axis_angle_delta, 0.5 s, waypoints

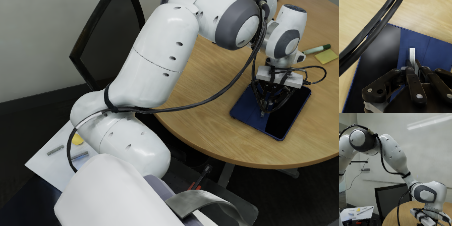R 528 -148 11, -34 -8 -94, -32 95 4, 10. Camera -333 -362 1120, 48 34 -81, 57 -82 0

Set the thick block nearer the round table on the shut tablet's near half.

position: 0.7 -0.6 -1.1; rotation: -0.85 -0.29 0.44 2.3; gripper: 0.0
